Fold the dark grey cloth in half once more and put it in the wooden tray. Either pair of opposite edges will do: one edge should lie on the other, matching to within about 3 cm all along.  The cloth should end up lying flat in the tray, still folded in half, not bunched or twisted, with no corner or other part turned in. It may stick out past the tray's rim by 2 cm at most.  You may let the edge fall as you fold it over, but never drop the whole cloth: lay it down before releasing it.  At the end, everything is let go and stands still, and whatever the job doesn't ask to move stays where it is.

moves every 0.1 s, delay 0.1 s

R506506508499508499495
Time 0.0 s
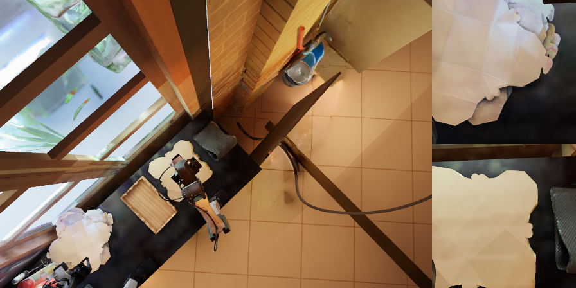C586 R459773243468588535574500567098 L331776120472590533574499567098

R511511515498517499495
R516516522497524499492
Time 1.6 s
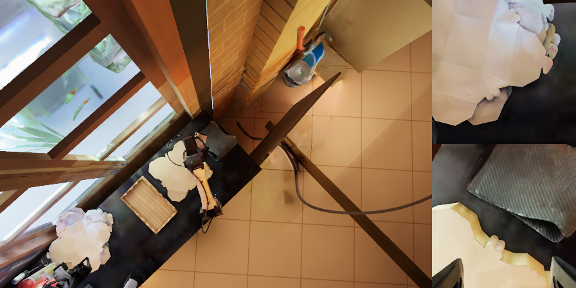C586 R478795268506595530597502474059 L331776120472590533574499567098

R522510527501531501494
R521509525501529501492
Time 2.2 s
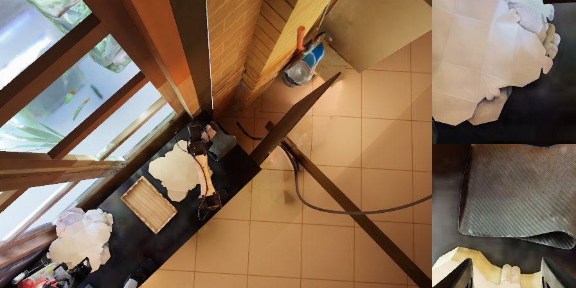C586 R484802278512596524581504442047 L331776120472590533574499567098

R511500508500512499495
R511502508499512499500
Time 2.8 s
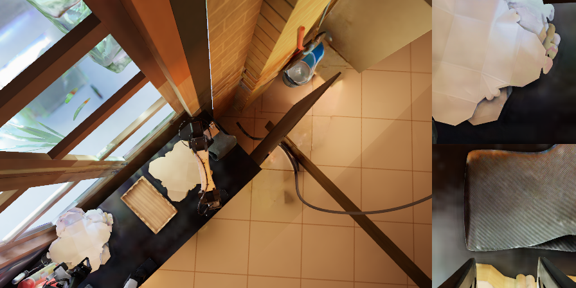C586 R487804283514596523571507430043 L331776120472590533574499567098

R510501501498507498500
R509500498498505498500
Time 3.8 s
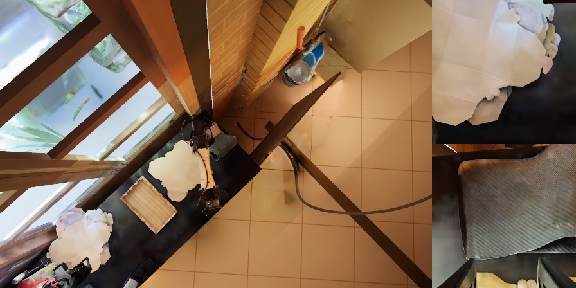C586 R489804284517596521566505425043 L331776120472590533574499567098

hold
hold
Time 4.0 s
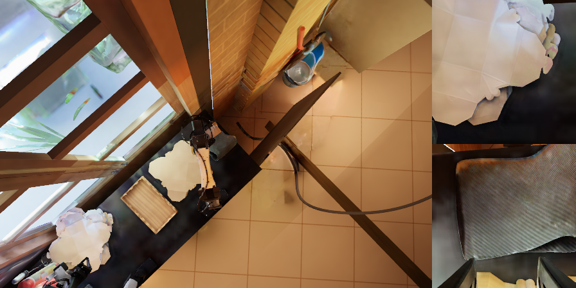C586 R490804283517596520565504425043 L331776120472590533574499567098

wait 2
R495512508498499503500
R490524515496499505500
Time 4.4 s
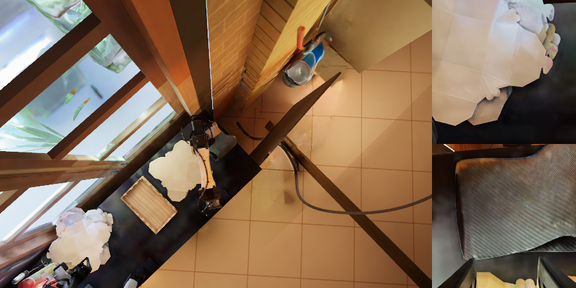C586 R490804283517596520565504425043 L331776120472590533574499567098

R485535521494499507500
R485531517495499507500
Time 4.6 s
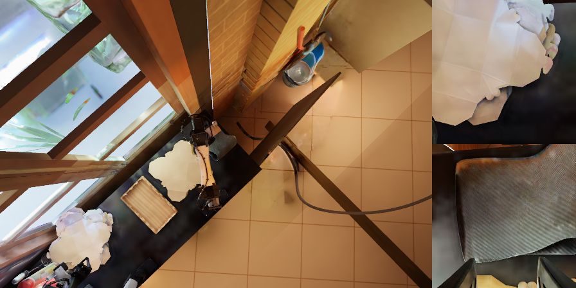C586 R489806285517597518565503424043 L331776120472590533574499567098

R483529519497499509500
R482527522498499510500
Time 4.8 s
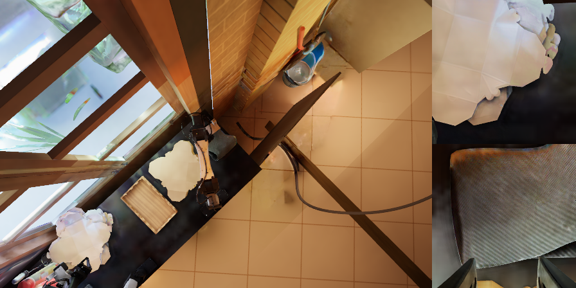C586 R488815287515598511566498425043 L331776120472590533574499567098

R480528525499499510500
R480535525498499510500
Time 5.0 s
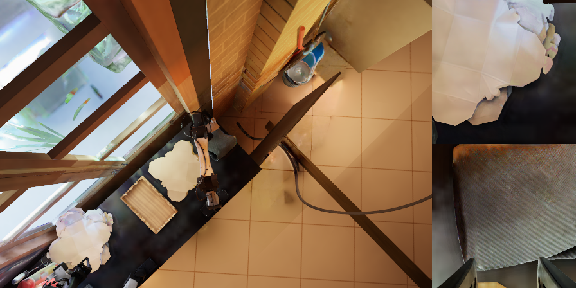C586 R486819290513599509566499425043 L331776120472590533574499567098

R480538523497499509500
R482529521499499508500
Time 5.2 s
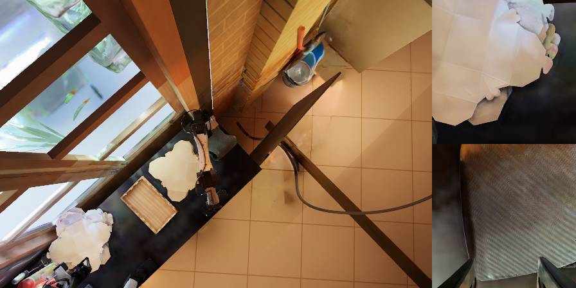C586 R484825293510599506566498425043 L331776120472590533574499567098

R483527519501499507500
R484523516502499506500
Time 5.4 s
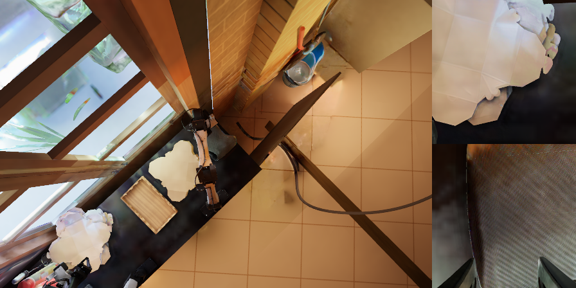C586 R482830296508600504566498425043 L331776120472590533574499567098

R485521516502499506500
R486518514502499505500
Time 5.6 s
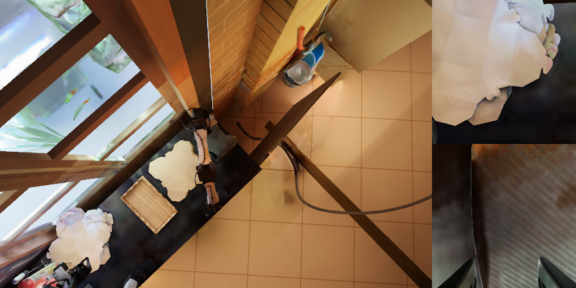C586 R482833297507600504566498425043 L331776120472590533574499567098

R487517512502499505500
R487514510503499505500
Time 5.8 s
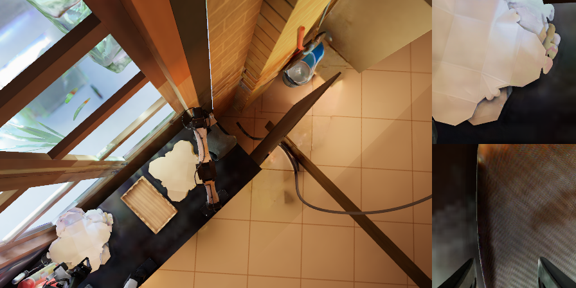C586 R481837298507600503566498425043 L331776120472590533574499567098

R488513510503500504500
R488514508502500504500
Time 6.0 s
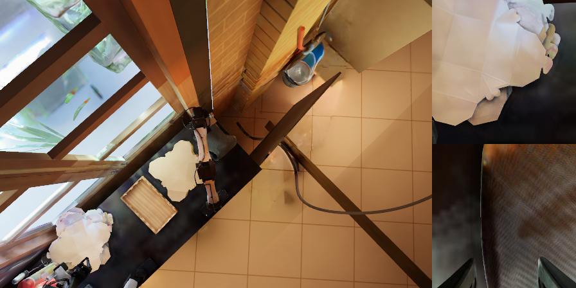C586 R481838300506600504566499425043 L331776120472590533574499567098

R489516506501500504500
R489514505501499504500
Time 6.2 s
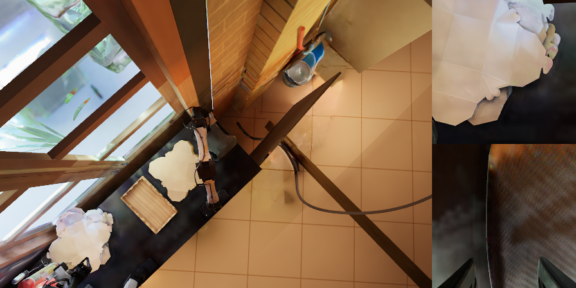C586 R481839300506600505566500425043 L331776120472590533574499567098

R490514504501499504500
R490515502500499504500
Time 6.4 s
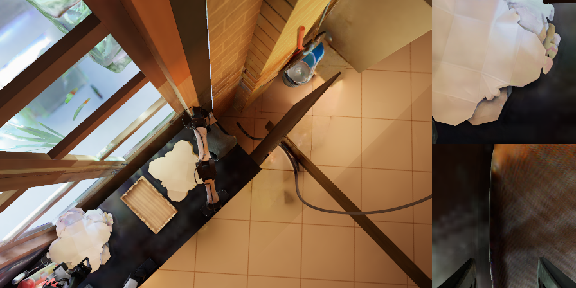C586 R481840301506600506566501425043 L331776120472590533574499567098

R490515500500499503500
R491515498499499503500
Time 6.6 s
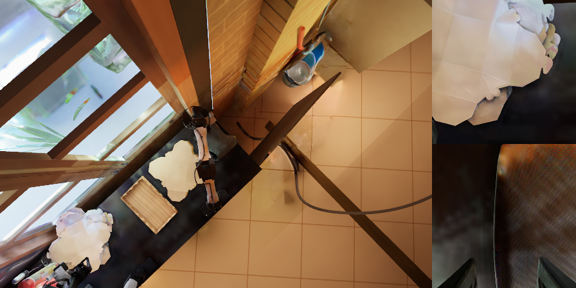C586 R480840302505600507566502425043 L331776120472590533574499567098

R491513498499499503500
R491511499499499503500
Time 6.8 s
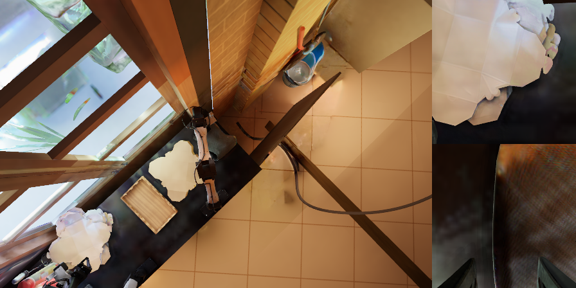C586 R480841302505600507566501425043 L331776120472590533574499567098

R491510499499499503500
R491510498499499503500
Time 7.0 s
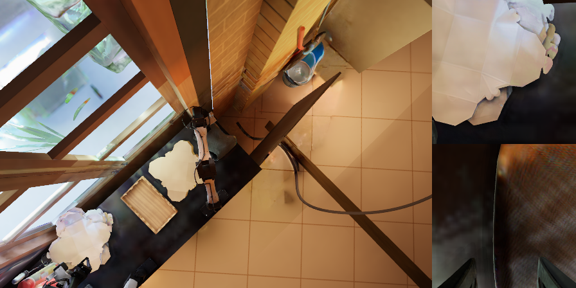C586 R480841302505600507566502425043 L331776120472590533574499567098

R491509498499499503500
R493506498
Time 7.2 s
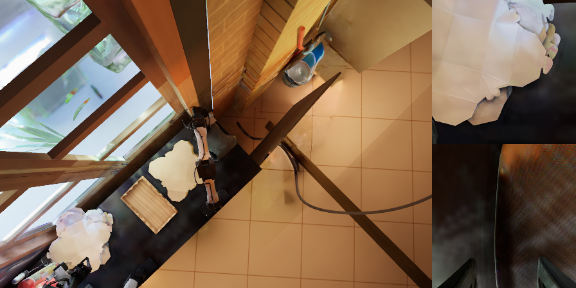C586 R480842302505600507566502425043 L331776120472590533574499567098

R495503500
R497502500
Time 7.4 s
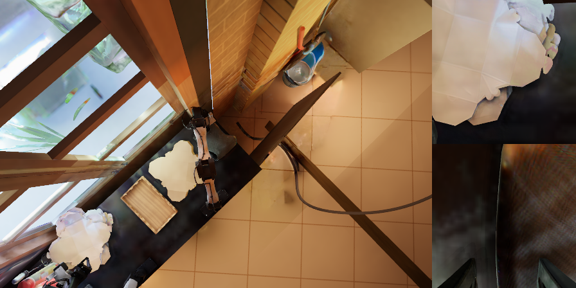C586 R479843302504600506566502425043 L331776120472590533574499567098

R499502499
hold
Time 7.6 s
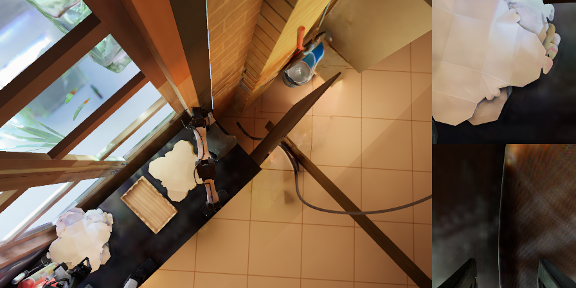C586 R478843302503600506566503425043 L331776120472590533574499567098

hold
hold
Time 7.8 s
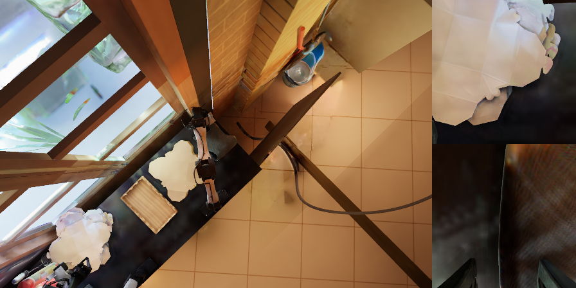C586 R478843302503600506566503425043 L331776120472590533574499567098

hold
R500500499500500500460
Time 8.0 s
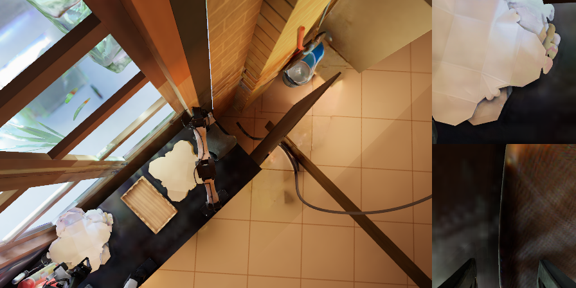C586 R478844302503600506566503425043 L331776120472590533574499567098

R500500499500500500460
R500499500500500500481
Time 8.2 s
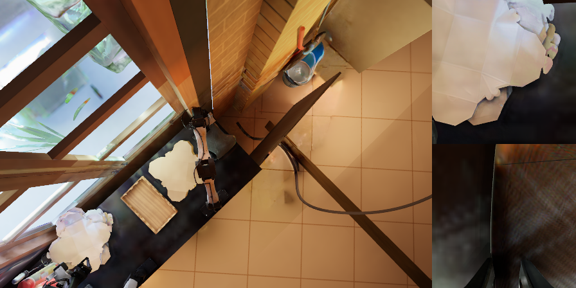C586 R478844302502600506566503425014 L331776120472590533574499567098

R501498499499501499492
R502497499499501499492
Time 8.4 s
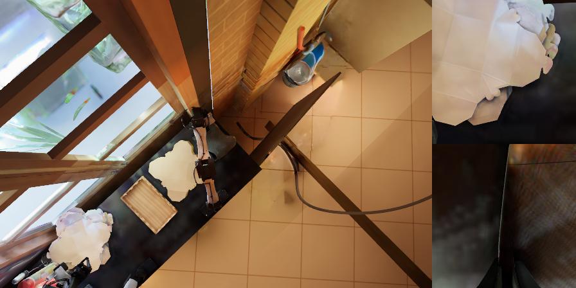C586 R478844302502600506566503425009 L331776120472590533574499567098

R501497499499501499492
R501497499
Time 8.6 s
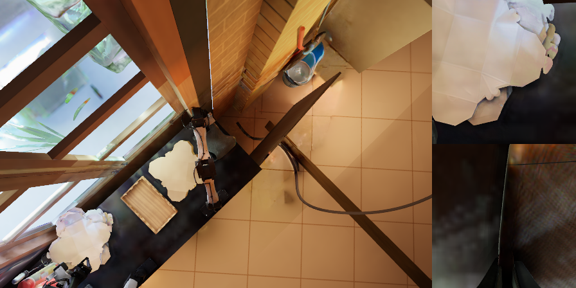C586 R478844302502600506566503425009 L331776120472590533574499567098

R501497499
R501498499
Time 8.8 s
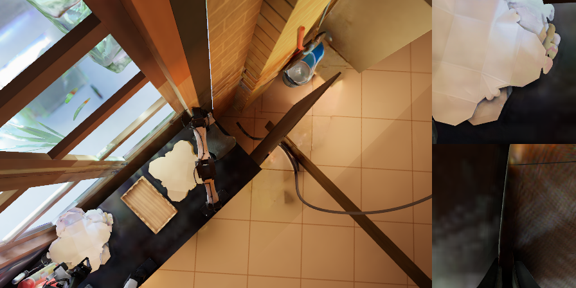C586 R478844302502600506566503425009 L331776120472590533574499567098

R501498499
R506484495502500502509
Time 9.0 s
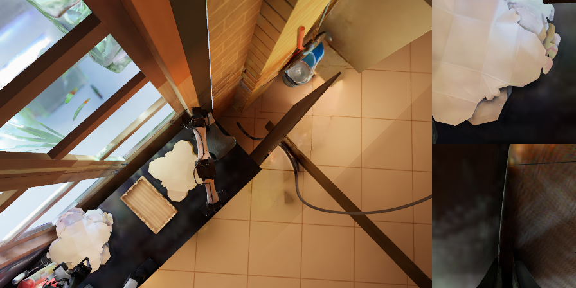C586 R478844302502600506566503425009 L331776120472590533574499567098

R511470490505499503500
R519456483508499506500
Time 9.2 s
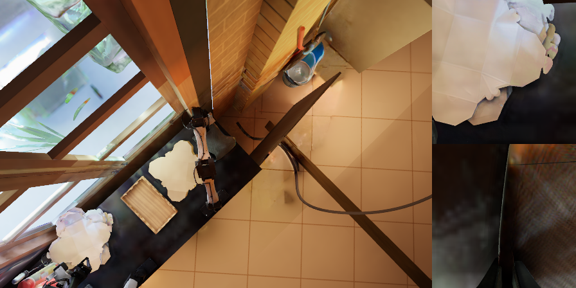C586 R478844300502600504566502425009 L331776120472590533574499567098

R523439481513499509500
R530430485519499511500
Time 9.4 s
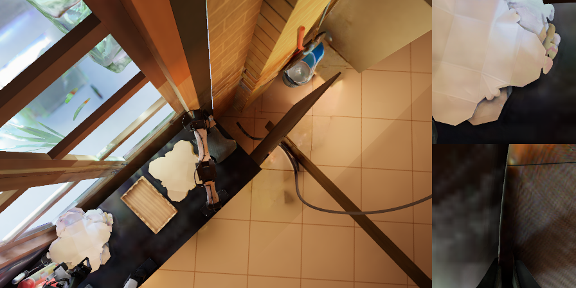C586 R480841295501600502565501424009 L331776120472590533574499567098

R532431486522499513500
R530445484522497513500
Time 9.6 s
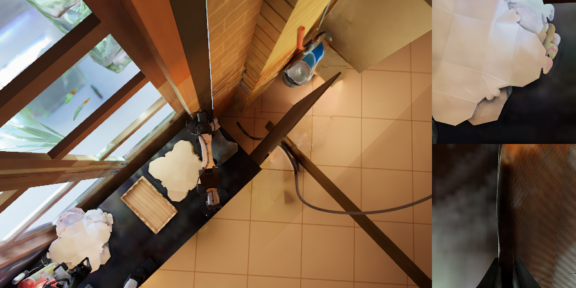C586 R486831290496600508563508423009 L331776120472590533574499567098

R527457484521496512500
R522466488520495511500
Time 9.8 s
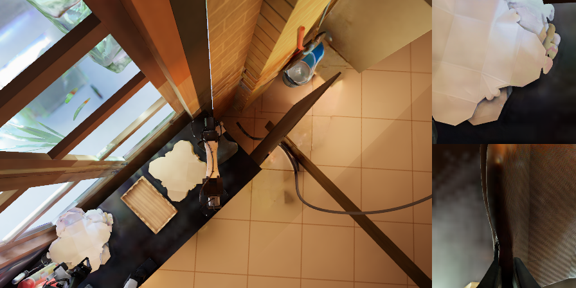C586 R490825287492599512561514422009 L331776120472590533574499567098

R522472489521495511500
R524474487523495511500
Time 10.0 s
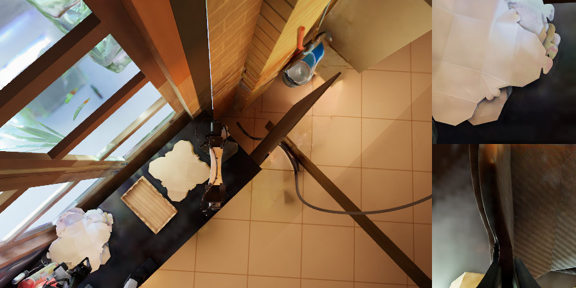C586 R496822281486597518560523423009 L331776120472590533574499567098

R526476485523495510500
R527478486524495510500
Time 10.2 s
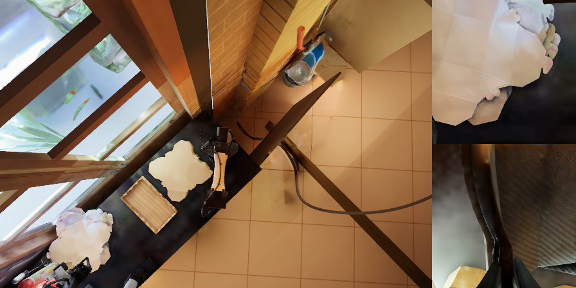C586 R500821276481596522557529423009 L331776120472590533574499567098

R526482487525494509500
R525487486525494509500
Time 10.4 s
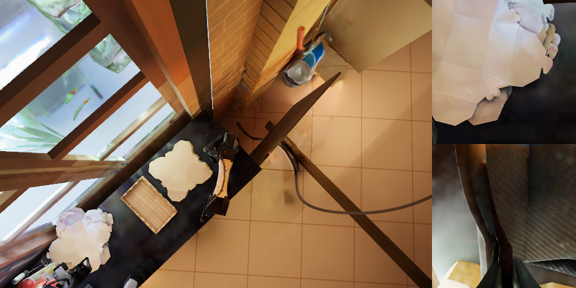C586 R505820271476593528554537424009 L331776120472590533574499567098

R525492486523493507500
R525495487523493505500
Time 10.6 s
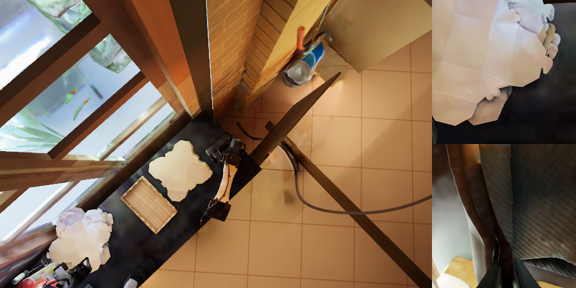C586 R510821266471590533551544426009 L331776120472590533574499567098

R523497489522493503500
R523502488520493501500
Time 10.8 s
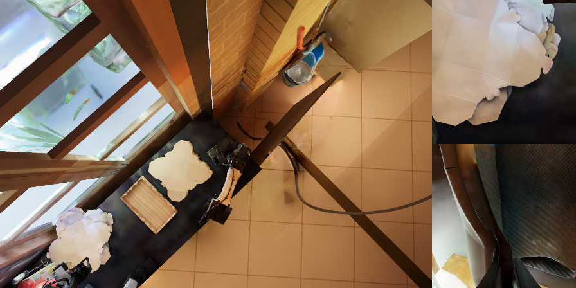C586 R515823262467587537548549427009 L331776120472590533574499567098

R523505488519493499500
R521505490517493497500
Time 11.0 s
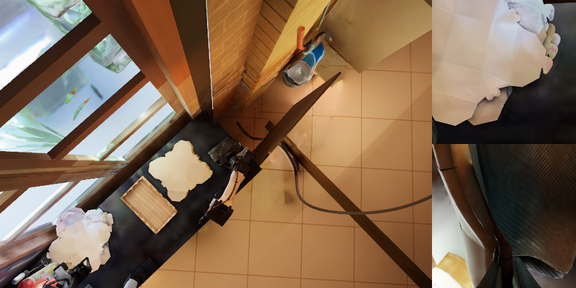C586 R519826258464584540546553429009 L331776120472590533574499567098

R520510490516493496500
R520515491514493495500
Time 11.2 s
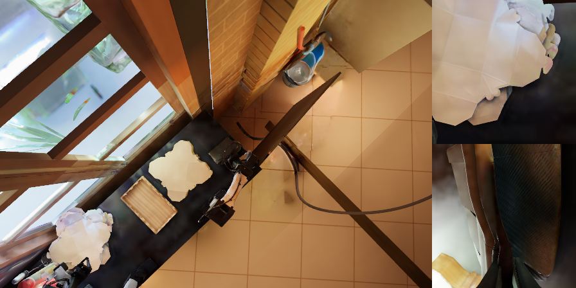C586 R522828255463583542546555430009 L331776120472590533574499567098

R516514494513494496500
R513509498511494496519
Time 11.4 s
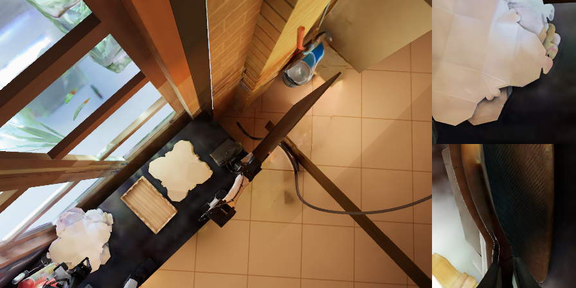C586 R525831252463582543546557432009 L331776120472590533574499567098

R510503501511494496519
R509489500508489494521
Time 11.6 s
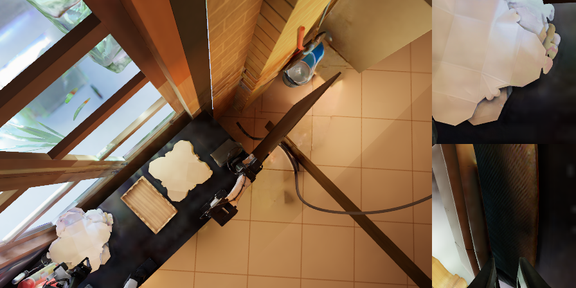C586 R526833251463582544547557433022 L331776120472590533574499567098

R508477497505484493511
R506471498503479491509
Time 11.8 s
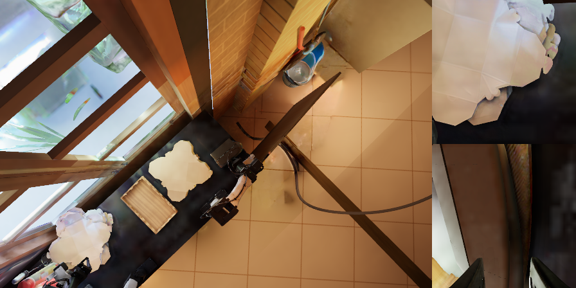C586 R528833250462582543551557436035 L331776120472590533574499567098

R503471495501477490500
R497481490498475491500
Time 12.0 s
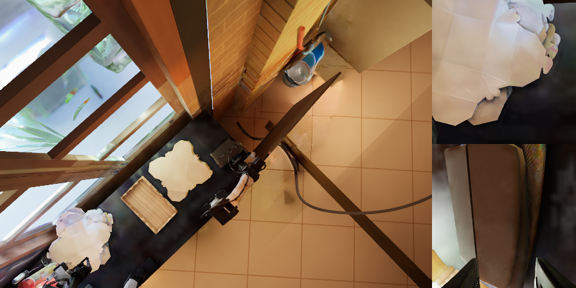C586 R530828252463583541559556441040 L331776120472590533574499567098

R493487488495475491500
R491489490495474490500
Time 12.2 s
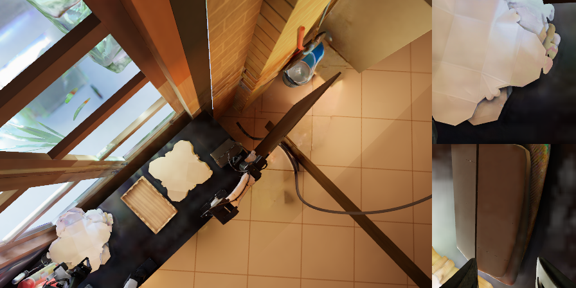C586 R530825251462585538565553445041 L331776120472590533574499567098

R491488491496474489500
R493487492498474489500
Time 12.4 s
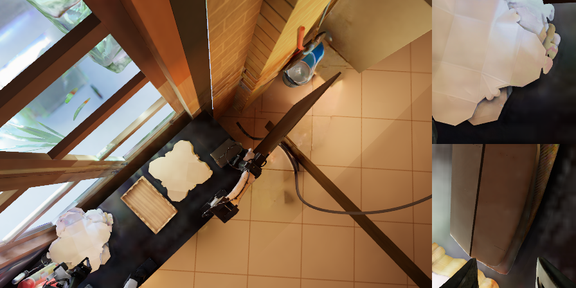C586 R529823250462588528575547453041 L331776120472590533574499567098

R494488492498475489500
R494489493499475489500
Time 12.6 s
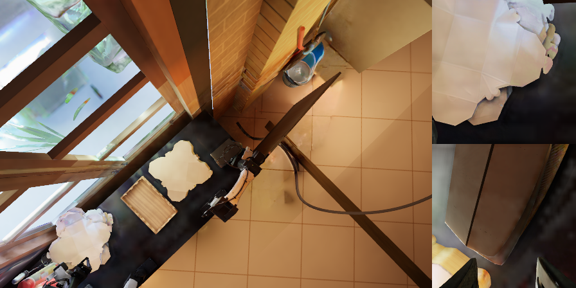C586 R527822250464590522582542462041 L331776120472590533574499567098

R493490494499475488500
R493490496500475488500
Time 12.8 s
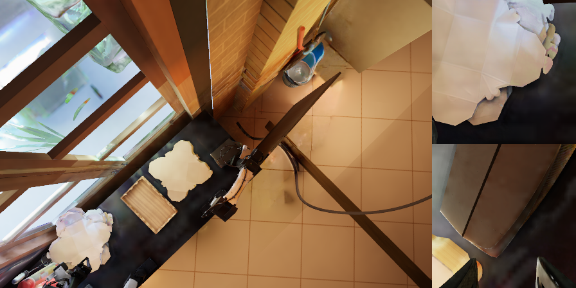C586 R526820249466593516588538470041 L331776120472590533574499567098

R493490497501475487500
R493489498502475487500
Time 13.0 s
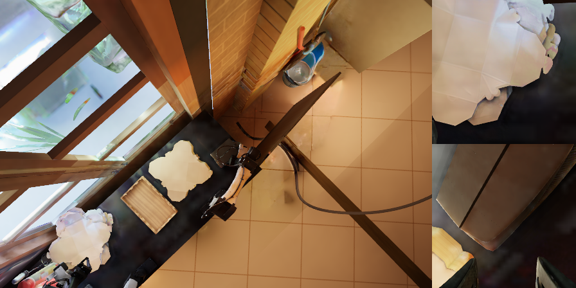C586 R525820249468594512591534478041 L331776120472590533574499567098

R493489499503474487500
R492487501504474486500
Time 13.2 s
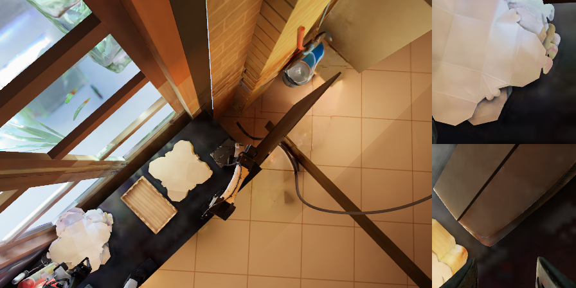C586 R523819249472596508595529489041 L331776120472590533574499567098

R492486502506475486500
R491485503508475486500
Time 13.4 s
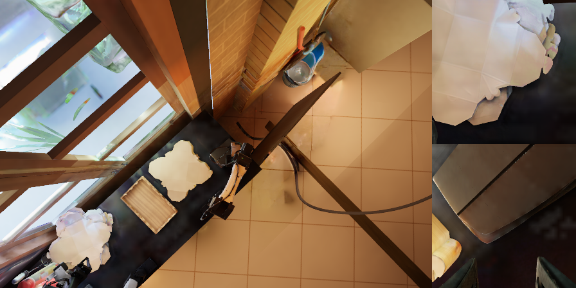C586 R521819249477597503597523503041 L331776120472590533574499567098

R491483504509475486500
R489483506511475486500
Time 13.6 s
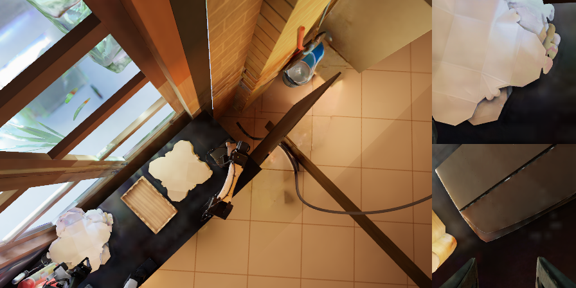C586 R519819250481598501597519512041 L331776120472590533574499567098

R488485508511474487500
R487487510512474487500
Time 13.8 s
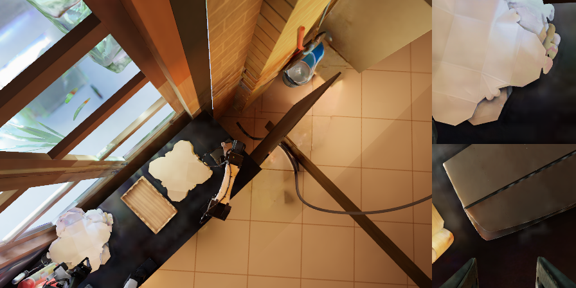C586 R515817250487599501595512527041 L331776120472590533574499567098

R487489513514474487500
R487491514515475488500
